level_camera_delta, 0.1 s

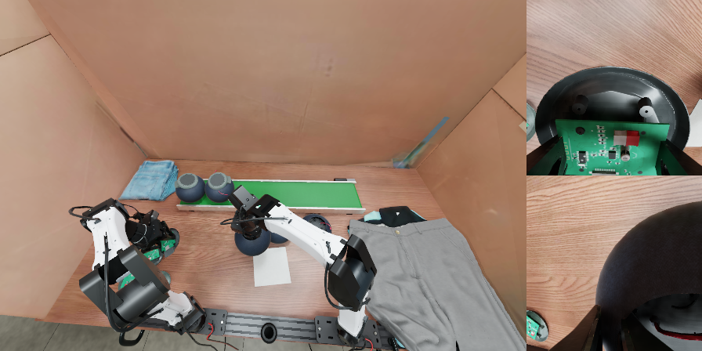R -89 683 321, -36 92 18, 90 39 -18, 13. L -351 686 279, 36 92 15, 83 -39 40, 56. Camera 850, -1 76 65, 100 1 0

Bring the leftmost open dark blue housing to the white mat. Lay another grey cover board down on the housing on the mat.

R522498487503522499487 L543490505508499483489
